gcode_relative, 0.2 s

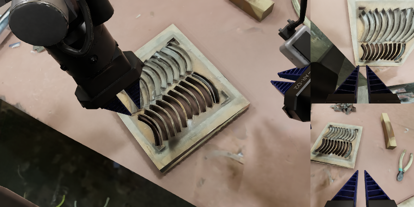R 460 -157 123, 23 67 -70, 95 -32 0, 18. L 319 71 111, -12 -21 -97, 88 -47 -1, 20. Camera 203 -162 698, 22 31 -93, 41 -89 -20

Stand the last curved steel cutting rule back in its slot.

T1 G91 G1 X0.0 Y0.0 Z0.0 A0.0 B0.0 C0.0 S18.0
T2 G91 G1 X0.3 Y-0.3 Z0.6 A0.0 B0.0 C0.0 S19.6
